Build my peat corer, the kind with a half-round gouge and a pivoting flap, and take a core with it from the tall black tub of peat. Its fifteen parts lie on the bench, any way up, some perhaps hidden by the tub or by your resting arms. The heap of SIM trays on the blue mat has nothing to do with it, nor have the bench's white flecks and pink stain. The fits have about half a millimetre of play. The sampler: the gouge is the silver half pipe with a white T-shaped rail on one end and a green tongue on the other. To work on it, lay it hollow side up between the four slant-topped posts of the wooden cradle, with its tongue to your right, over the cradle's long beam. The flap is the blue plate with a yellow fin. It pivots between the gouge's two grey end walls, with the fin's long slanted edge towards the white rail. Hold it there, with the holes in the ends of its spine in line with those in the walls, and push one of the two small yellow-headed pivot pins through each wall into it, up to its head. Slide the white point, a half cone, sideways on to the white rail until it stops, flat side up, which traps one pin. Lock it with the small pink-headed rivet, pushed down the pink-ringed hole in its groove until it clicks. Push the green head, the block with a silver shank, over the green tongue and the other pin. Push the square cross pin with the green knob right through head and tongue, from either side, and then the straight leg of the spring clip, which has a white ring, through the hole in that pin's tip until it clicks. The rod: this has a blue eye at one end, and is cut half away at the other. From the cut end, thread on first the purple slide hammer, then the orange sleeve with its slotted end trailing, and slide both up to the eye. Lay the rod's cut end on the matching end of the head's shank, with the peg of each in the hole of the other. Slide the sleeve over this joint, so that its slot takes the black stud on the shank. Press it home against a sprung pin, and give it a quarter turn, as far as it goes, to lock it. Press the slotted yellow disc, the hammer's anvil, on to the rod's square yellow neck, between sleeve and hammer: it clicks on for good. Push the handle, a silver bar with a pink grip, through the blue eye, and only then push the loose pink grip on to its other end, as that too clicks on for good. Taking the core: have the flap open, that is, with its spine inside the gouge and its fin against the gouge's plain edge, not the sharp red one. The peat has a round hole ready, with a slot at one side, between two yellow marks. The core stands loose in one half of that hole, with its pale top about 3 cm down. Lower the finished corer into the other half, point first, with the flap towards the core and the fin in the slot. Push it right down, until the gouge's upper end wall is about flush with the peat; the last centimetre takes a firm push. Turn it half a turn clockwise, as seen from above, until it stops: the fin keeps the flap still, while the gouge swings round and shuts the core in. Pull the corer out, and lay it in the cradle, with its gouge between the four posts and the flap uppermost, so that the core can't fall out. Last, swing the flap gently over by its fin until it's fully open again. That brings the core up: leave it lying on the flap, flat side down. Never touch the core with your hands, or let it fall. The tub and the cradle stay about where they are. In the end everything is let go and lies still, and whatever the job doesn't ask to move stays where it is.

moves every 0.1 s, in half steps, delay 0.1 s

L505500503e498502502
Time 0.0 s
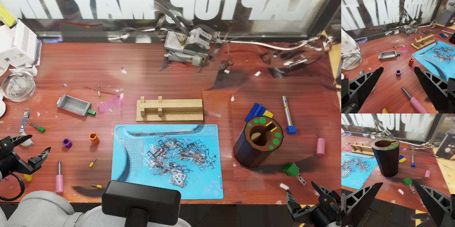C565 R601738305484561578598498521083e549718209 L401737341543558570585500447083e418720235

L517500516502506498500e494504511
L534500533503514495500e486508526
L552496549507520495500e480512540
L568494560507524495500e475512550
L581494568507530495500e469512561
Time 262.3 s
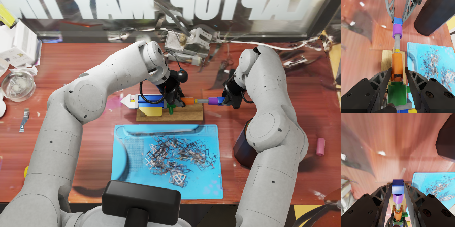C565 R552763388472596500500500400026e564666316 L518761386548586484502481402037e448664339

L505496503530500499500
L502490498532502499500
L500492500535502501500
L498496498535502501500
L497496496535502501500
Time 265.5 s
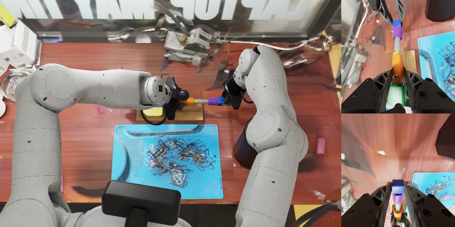C565 R552763387472596499500500400026e564666316 L518760387548584525501528404026e437652339

L500502500476498500490
L502502502476500500490
L502502502476500500490
L502502502476500500490
L502502500476500500490
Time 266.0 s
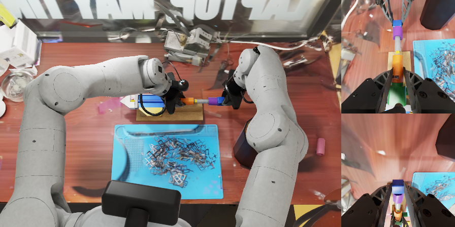C565 R552763387472596500500500400026e564666316 L518760387548588504501504400026e441656339

L502502500476500500490
L502502500476498500490
L502502500476498500490
L502502502486500500490
L504504501
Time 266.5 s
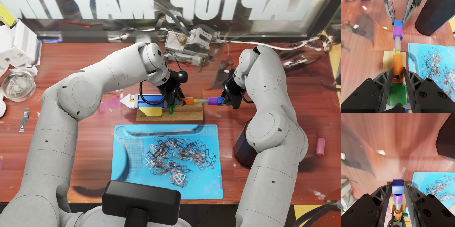C565 R552762388472596500500500400026e564666316 L518760387548587488502485401026e447663339

L504502499
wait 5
L500502500
L498500498
L500500498500500500514
L500500500500500500509
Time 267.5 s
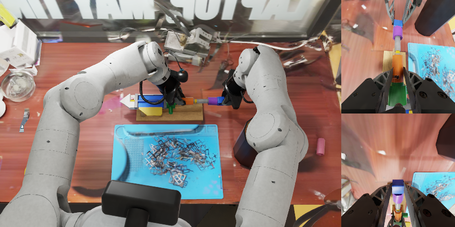C565 R552762388472596500500500400026e564666316 L518760387548587487502484401027e448663339

L500500500500500500507
hold
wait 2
L491484505
L483468507
L478460512500500500533
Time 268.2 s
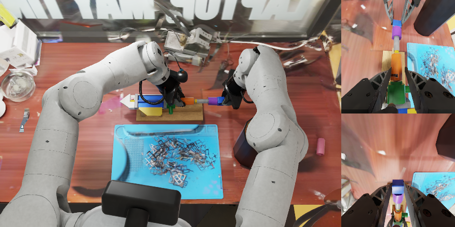C565 R552762388472596500500500400026e564666316 L517758387548587486502483401035e446662339

L477460510500500500533
L485476506500500502520
L493490505
hold
hold
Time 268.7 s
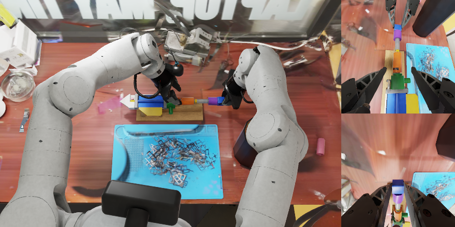C565 R552762388472596500500500400026e564666316 L514753388548587486502483401067e443658339

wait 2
L498500500500498498500e492498501
L493500507501492496500e480498501
L485498519500482490500e464500502
L476494526498474486500e449502500
L463490534498466484500e435502496
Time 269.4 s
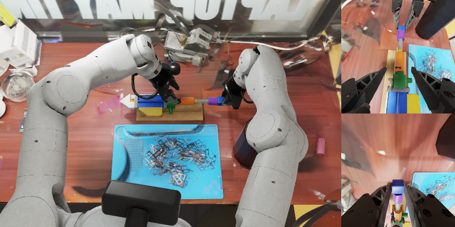C565 R552762388472596500500500400026e564666316 L512753390552585491509483402067e439658339

L454488540497460480500e422502492
L438484546497452478500e409504486
L425480550497446478500e399506477
L408474549497442478500e392506466
L392470547495438479500e388506455
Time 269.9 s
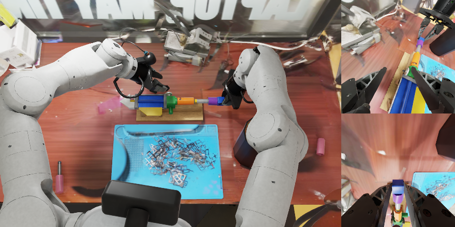C565 R552762388472596500500500400026e564666316 L496748404566573518549476416067e415659333

L375466544493436481500e386506443
L362462534493434483500e388506428
L350460521491432483500e390506416
L341462505490434485500e398506405
L338462485488436488500e407504395
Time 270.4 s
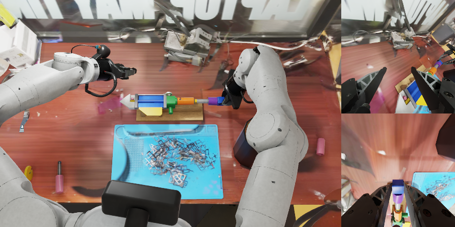C565 R552762388472596500500500400026e564666316 L460739411555567550583462460067e389660316

L339462466486438490500e417504385
L342462450487442492500e429502380
L350464434485446494500e442500375
L362466420485450496500e456500375
L379468412486456498500e469498377
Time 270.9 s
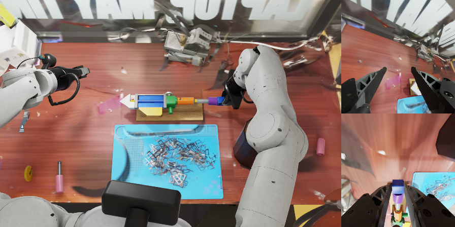C565 R552762388472596500500500400026e564666316 L422730398529572563589455510067e372661287

L392476402484460499500e480498384
L408472405486464500500e491498390
L423472407488470502500e498496399
L440478412488476502500e504496410
L449486421488478502500e506496424
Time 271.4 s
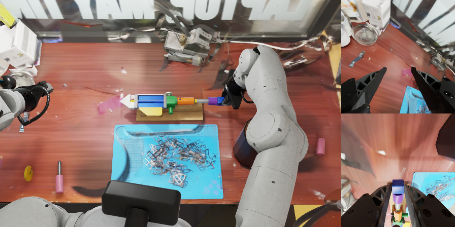C565 R552762388472596500500500400026e564666316 L400725374510581558581460542067e369660262

L464488435492482501500e509498440
L474490451494488503500e507498454
L485494472496494501500e506498475
L494496489e502498490
L497498496
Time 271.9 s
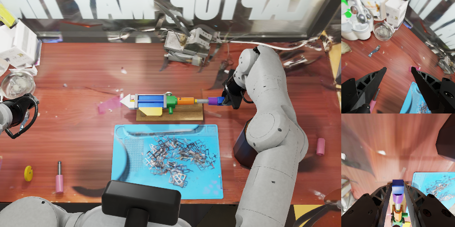C565 R552762388472596500500500400026e564666316 L394723364504584554578463551067e370660251

hold
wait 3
L487504492500494502500e502502490
L456516477503482504500e509510466
L418534454503468504500e519522438
L394550428504456501500e531536414
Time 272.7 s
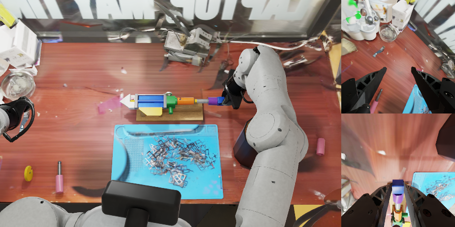C565 R552762388472596500500500400026e564666316 L385726359495583555572464560067e373663244

L392568404506446499500e549552397
L413586384505440493500e566568393
L451600380506440487500e581582398
L493608388507444481500e597592410
L534608408508448476500e606594429
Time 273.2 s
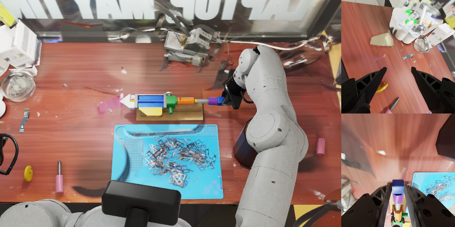C565 R552762388472596500500500400026e564666316 L366749331472582550532459585067e389678222

L563596434510454476500e605586449
L579578459510464476500e596574467
L574556480509474480500e578556480
L550532494506486487500e549534492
L522512501503494493500e520514497
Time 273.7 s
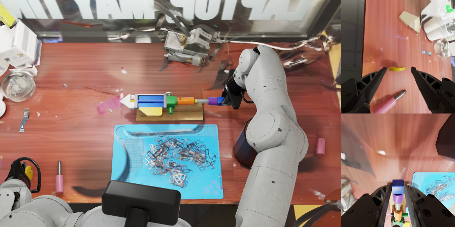C565 R552762388472596500500500400026e564666316 L381767320472584547498450587068e408694212

L504502501
hold
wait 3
L499506508
L498516512500502500500
L496520515
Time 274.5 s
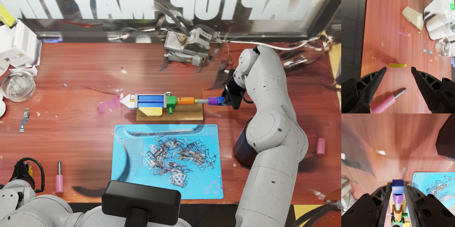C565 R552762388472596500500500400026e564666316 L381768321472584547497450587068e410696213

L496520515502504498500
L494520515
L494522511
L494520515
L494520515
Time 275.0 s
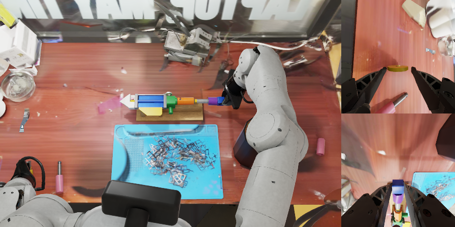C565 R552762388472596500500500400026e564666316 L380774324474584548498449586068e408699216

L496510511
L499502504500500500460
L500500500500500500460
L500500500500500500460
L500500500500500500460
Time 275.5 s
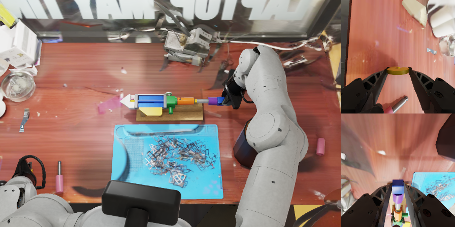C565 R552762388472596500500500400026e564666316 L379775325474583548498449586052e408700217

L500500500500500500460
L500500500500500500460
L500456500
L500410500
L496432503
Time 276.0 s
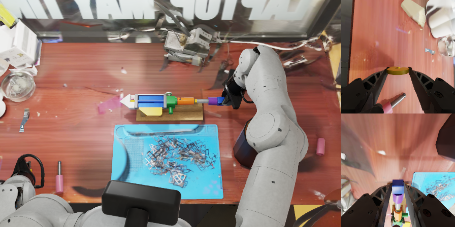C565 R552762388472596500500500400026e564666316 L380766325474584548497450586052e407699217

L496478501
hold
hold
hold
L498498502500502502490e494498503
L494494513501506506490e487496506
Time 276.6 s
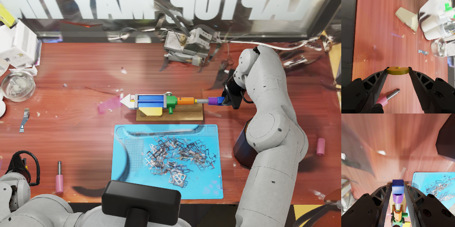C565 R552762388472596500500500400026e564666316 L379764325474583549498449586052e405697216

L490486528502514510490e474494514
L488478540502520514490e461490520
L484468555505524517490e450484528
L488460567505530521490e441480538
L492454578506536525490e434474547
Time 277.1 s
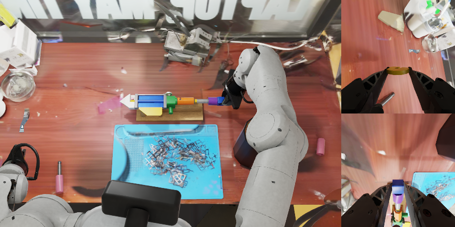C565 R552762388472596500500500400026e564666316 L377757337473578556521448583052e396693223

L502448591506542527490e430470555
L513444599507546529490e430464568
L527440605507550529490e429458576
L543440607507554531490e432452585
L557438608507556531490e438448595
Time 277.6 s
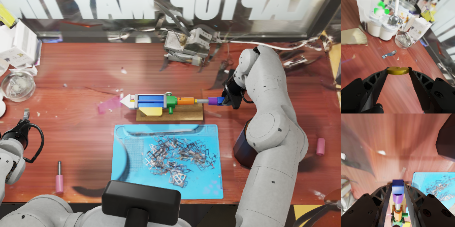C565 R552762388472596500500500400026e564666316 L381745359480569569561453564052e381685237

L577442605505558532490e448446605
L595442603505560532490e457442612
L612448594505562532490e468440616
L624454584505562530490e480438618
L634464568503560530490e494440620
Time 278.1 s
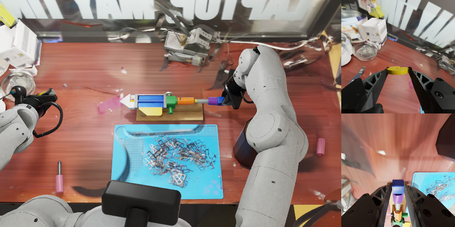C565 R552762388472596500500500400026e564666316 L408730386505563577596475514052e370670266

L640470555501560530490e507440620
L646478542500560528490e518442617
L648488526500558526490e529448611
L645500510498556525490e539450605
L636492505500552524490e545452596
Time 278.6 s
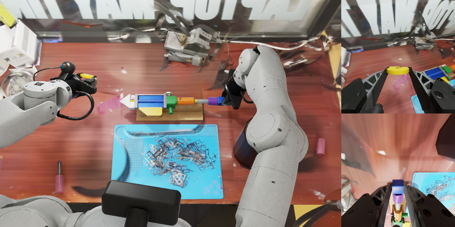C565 R552762388472596500500500400026e564666316 L444725395529568568593498463052e374656294

L627498496499548522490e550460587
L617506486499544520490e553464579
L604510480499538520490e553470567
L592510478499534518490e551476557
L578510478498530512490e546480546
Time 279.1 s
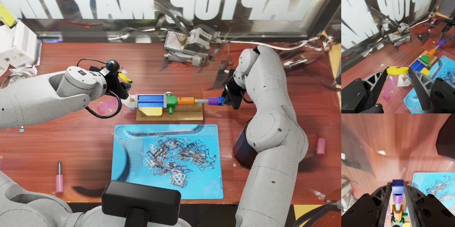C565 R552762388472596500500500400026e564666316 L473726391539575554572512431052e386647312

L558508481498522510490e538484535
L538506486499516508490e528490524
L525502492501510504490e516494514
L510502498e507498507
hold
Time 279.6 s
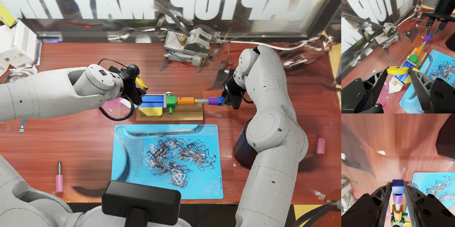C565 R552762388472596500500500400026e564666316 L482728388541578548562515423052e393645319

hold
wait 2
L503504504501502504490e507498505
L513514508502508510490e523498521
L529526516505516519490e546496537
L547538519506522527490e571498552
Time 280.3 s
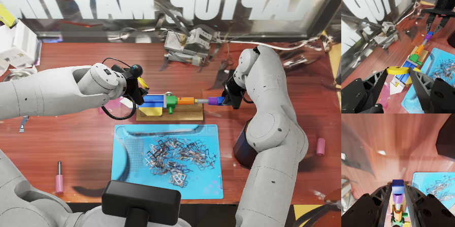C565 R552762388472596500500500400026e564666316 L484730390538579548558520421052e397644322

L568548518507528531490e592504559
L587552513509532531490e611510560
L602554504509534531490e622518554
L615554496511534531490e628526543
L621550485510532527490e626532531
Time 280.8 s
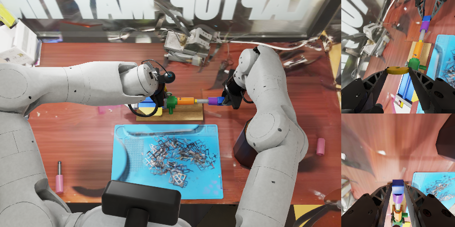C565 R552762388472596500500500400026e564666316 L505742394526584547524542412052e424647335

L619544471509530521490e616534518
L605534470509526517490e599530509
L583528471506518513490e577526502
L552516480503510506490e546516499
L523508490e518506499
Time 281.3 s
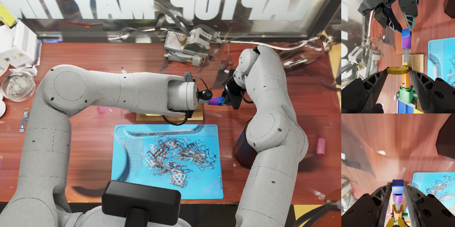C565 R552762388472596500500500400026e564666316 L528750388523585548501549413052e446653339

L504502499
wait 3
L498504500
L500506498
L500508498
L500506500
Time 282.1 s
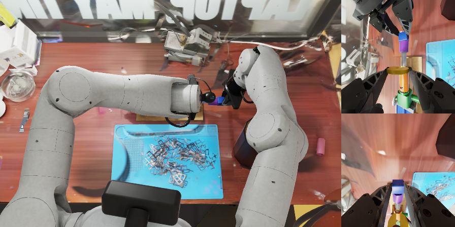C565 R552762388472596500500500400026e564666316 L529751388523585548500549413052e448654339

L500506502e514488498
L500506502502500502490e516486498
L499502504
hold
L500504502
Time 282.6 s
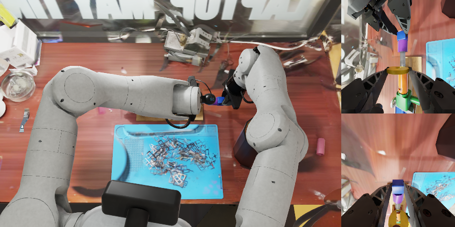C565 R552762388472596500500500400026e564666316 L529753388523585548500550413052e450653338

L500506500
L500508498
L500508500e510492498
L500508500e512490498
L500504500
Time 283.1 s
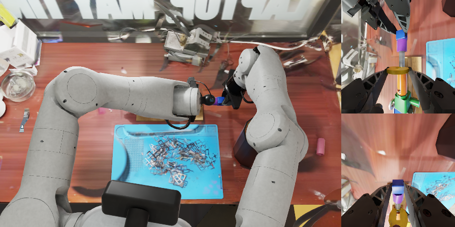C565 R552762388472596500500500400026e564666316 L529755388523584548500550413052e451653338

L500506500
L500506500
L500508500
L500508500
L500506500
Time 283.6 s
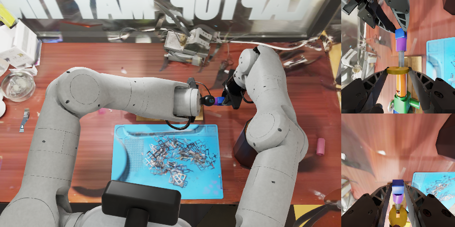C565 R552762388472596500500500400026e564666316 L529756388523584548500550413052e452653338

L500506500
L502508500
L500508500
L500506500
L500506500
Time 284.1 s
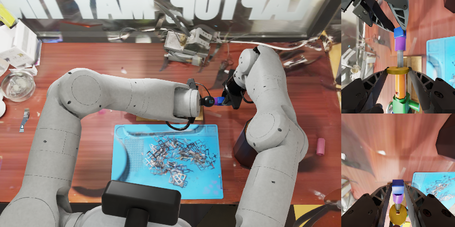C565 R552762388472596500500500400026e564666316 L528757388523584549500550413052e452654338

L500508498
L500508498
L500506498
L500508498
L502508500
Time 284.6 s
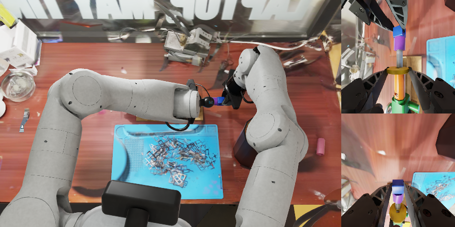C565 R552762388472596500500500400026e564666316 L528759388523584549500550413052e452655338

L502510498
L500506498
L500506498
L500508498
L500510498
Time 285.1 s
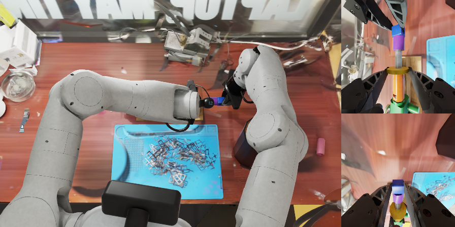C565 R552762388472596500500500400026e564666316 L528760388523584549500550413052e453656338

L502508498
L502506498
L500508500
L500500500
L500500500
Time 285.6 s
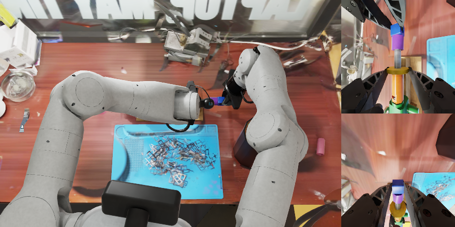C565 R552763388473596500500500400026e564666316 L529761388523584549500550413052e453657338

hold
hold
L503492504502500500490
L504484510506500497490
L503486508
L503490508
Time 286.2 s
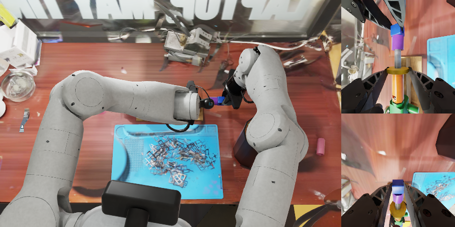C565 R552762388472596500500500400026e564666316 L529761388523584550500551414052e453657338

L505490507
L505490507
L505490507
L505490507
L505490507
L505492505
L505492505
L503492506
L502498502
R500504498 L500502498
R499504496498498500514 L500504498500500500514
R497506496498498500510 L499504496498500500510
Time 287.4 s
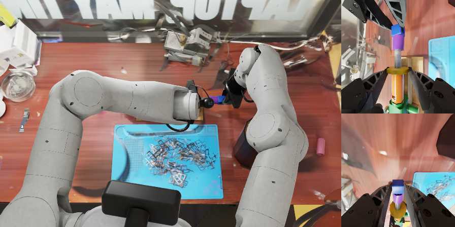C565 R553762388472596500500500400027e564666316 L529759389524583551501552415053e452657338

R497506496498500500508 L497506496498500502507
L491512493
L491512493
L491512493
R504482501 L488496486
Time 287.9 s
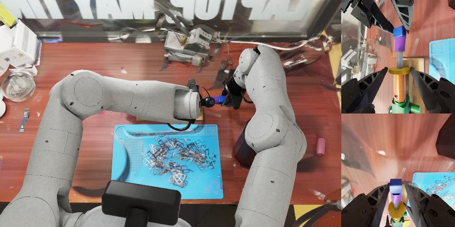C565 R552763388472596499500499400036e564666316 L529759389524583551501552415062e452655338

R508466501 L486480476
R514456502502500500509 L488468476498500500483
R516456501502500500509 L486468476498500500483
R510474502 L490482485500500500490
R506490501 L495498493
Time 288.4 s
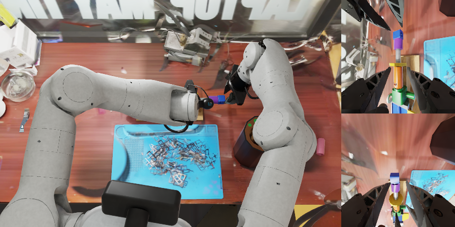C565 R554755388472596500501500400044e566661316 L527753385524583551500552415045e449652338

L497506494
L497506494
L497506494
L497506494
L497506494
L497504496
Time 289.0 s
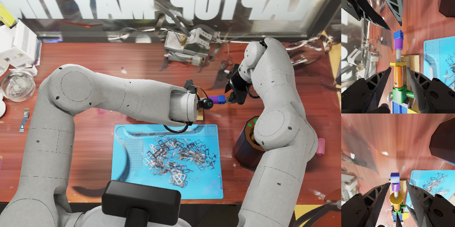C565 R554754388472596500501500400044e567660315 L527752385524583551500553415044e448651338

L498504498
hold
hold
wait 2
L484496502500502502500e492488499
L442486505501508508500e473456496
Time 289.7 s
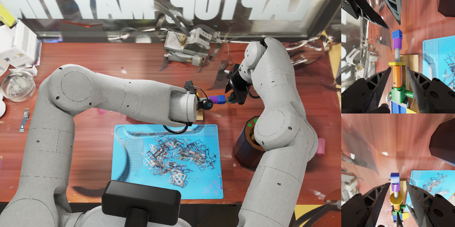C565 R555754388472596500500500400044e567660315 L526753384523583550500552414044e447650338

L394472508504512516500e451424487
L365462505505510517500e440408479
L372462496500506516500e443414472
L410472496500504510500e460442478
L464482500e482474489
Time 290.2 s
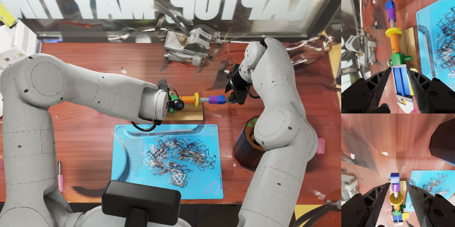C565 R555754388472596500500500400044e567660315 L498748383517586548487550415044e437634334

L492492501
L502496502
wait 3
L494498503500498500500e498498498
L473502506500494500500e491494497
L439504512498488502500e481488493
L407506514498482502500e470480487
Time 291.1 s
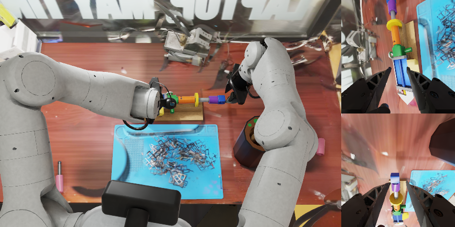C565 R555754388472596500500500400044e567660315 L491747384514586548489550414044e432630332

L383504514496476501500e459476482
L358504508496470501500e450472475
L340502501495462497500e443470470
L328504488495456495500e436470463
L324502473497452492500e431472458
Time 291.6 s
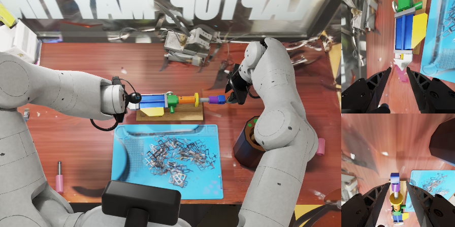C565 R555754388472596500500500400044e567660315 L455749384502588547516546413044e420624326

L327506452496448488500e428476451
L334510435494444485500e425480447
L348514419495440481500e426486441
L366518404497438478500e426492439
L389526388494438477500e427500436
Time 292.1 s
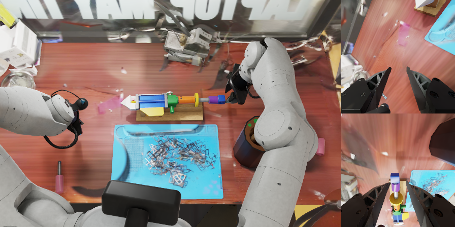C565 R555754388472596500500500400044e567660315 L415753366493591542563536431044e402620313

L414530380494436477500e432508438
L440534376494438475500e438514439
L466536376494442475500e442520442
L485538379492444477500e447526446
L504536386492448477500e454530451
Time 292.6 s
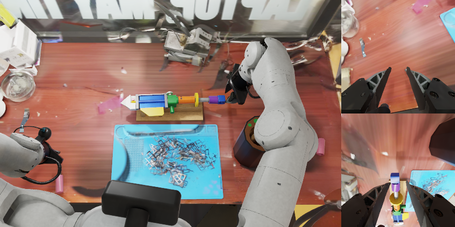C565 R555754388472596500500500400044e567660315 L400762335493594532595516475044e387624299

L516532396493452479500e461530458
L524528407491458481500e468528464
L530522420491466483500e473526470
L529516437494474487500e480522477
L523512454495480491500e485518484
